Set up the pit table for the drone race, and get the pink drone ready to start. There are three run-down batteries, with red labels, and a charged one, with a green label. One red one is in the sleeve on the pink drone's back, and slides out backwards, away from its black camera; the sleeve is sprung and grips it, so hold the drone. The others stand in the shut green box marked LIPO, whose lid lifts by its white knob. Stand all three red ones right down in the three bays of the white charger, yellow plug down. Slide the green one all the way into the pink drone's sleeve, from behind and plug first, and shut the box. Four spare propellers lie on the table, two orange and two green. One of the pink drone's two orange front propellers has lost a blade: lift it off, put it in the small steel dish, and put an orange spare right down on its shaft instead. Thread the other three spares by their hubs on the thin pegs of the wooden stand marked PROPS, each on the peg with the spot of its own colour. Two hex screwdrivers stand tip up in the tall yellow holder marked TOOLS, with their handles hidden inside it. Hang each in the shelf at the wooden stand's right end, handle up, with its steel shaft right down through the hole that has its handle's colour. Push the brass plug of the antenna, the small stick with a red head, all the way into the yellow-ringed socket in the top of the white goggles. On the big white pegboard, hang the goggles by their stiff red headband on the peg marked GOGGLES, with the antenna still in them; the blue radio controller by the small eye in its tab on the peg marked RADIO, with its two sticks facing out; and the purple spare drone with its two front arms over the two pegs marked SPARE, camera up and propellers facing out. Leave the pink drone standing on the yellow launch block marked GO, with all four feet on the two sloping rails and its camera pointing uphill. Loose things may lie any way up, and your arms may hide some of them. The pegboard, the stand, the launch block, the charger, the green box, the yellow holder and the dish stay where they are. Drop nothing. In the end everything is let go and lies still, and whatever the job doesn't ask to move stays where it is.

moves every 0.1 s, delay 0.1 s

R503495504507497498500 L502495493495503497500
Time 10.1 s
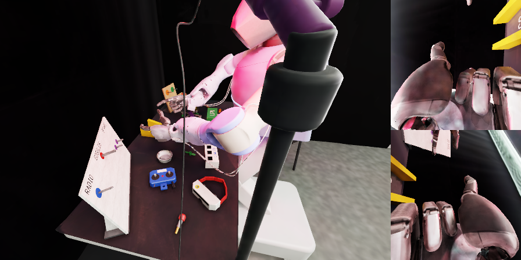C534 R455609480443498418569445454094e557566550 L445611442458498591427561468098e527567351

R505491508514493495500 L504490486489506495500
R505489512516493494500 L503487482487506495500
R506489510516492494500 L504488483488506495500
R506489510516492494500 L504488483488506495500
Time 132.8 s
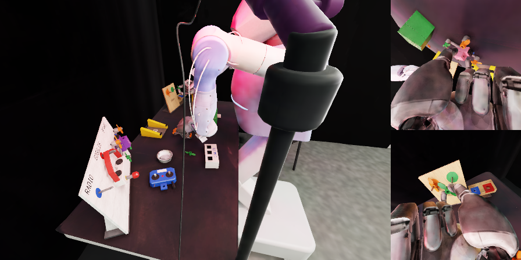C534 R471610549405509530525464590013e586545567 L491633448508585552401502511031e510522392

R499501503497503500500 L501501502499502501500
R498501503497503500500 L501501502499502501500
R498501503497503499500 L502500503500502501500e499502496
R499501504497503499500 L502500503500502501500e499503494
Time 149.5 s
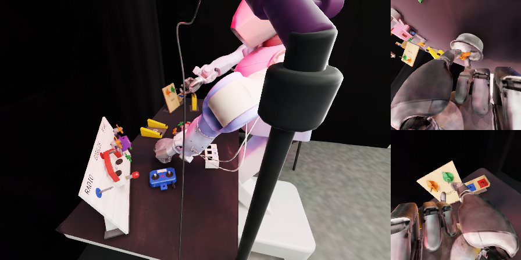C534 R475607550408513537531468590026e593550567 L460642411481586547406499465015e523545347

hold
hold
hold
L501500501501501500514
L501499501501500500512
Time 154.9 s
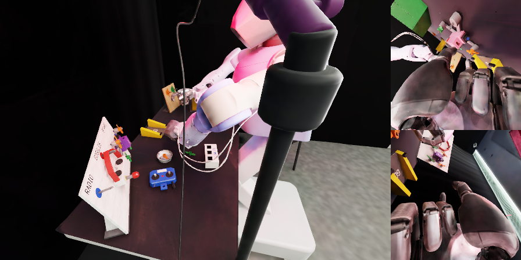C534 R472607491465510407588469464034e570563559 L478633451516569571402501520037e518552356

R502501491508495507500 L504500508501503500505
R503503489509494508500e499507497 L504500509502504500505
R502502491507496506500e501508497 L504500508501504500500
R503503492506496505500 L504500507501503499500
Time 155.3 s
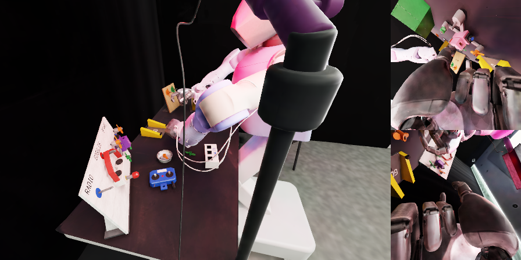C534 R473608487471518406593483468034e569564558 L479633454519568571403501525041e517553358

R503502491506495506500 L503500507501503500500
R502502492506496506500 L503501507501503500500
R501502494505497505500 L503500505
R502502494504497504500 L503500504501502500500
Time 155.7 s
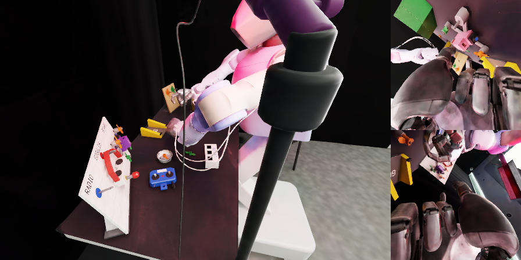C534 R474609484475523406596492472034e568564557 L480633456521567571404501528041e517554359

R502501494504497504500 L502500505
R501501495504497504500e501506498 L502501505501502499500
R501501495504498504500e502507498 L502501504
R502502495504498503500 L502500504501502500500
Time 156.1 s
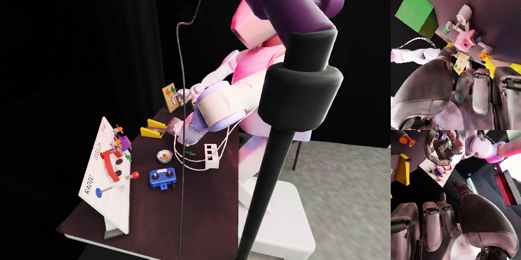C534 R475609481477528407597500476034e568565556 L481633458524566572405500531041e517555361

R501501496503498503500 L502500504
R500501497 L501500502
R500501497502499502500 L501500502500501500505
R501501497503498502500 L501500503501501500505
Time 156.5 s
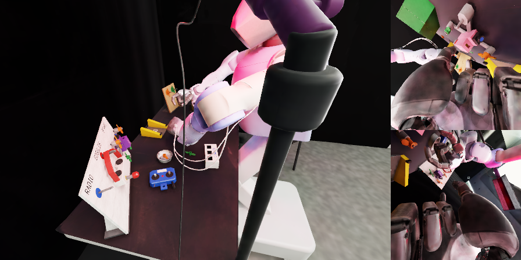C534 R475610480478530407598504479034e567566556 L481633460524565572405500532044e516555361

R501501497503498502500 L502500503
R501501496503498502500e502506499 L502500503500501500500
R501501496502498503500e503507498 L501500503500502500500
R501502497502498502500 L501500503
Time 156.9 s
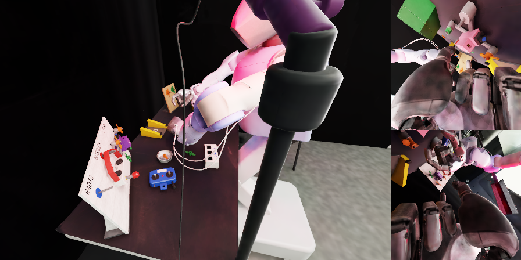C534 R476610478480533408598508482034e567567556 L482633461526565572406500534045e516556362

R501501497503498502500 L502500503501501500500
R501501497503499502500 L502501503
R501501496502499502500 L501501503500501499500
R500501497502498502500 L501500502
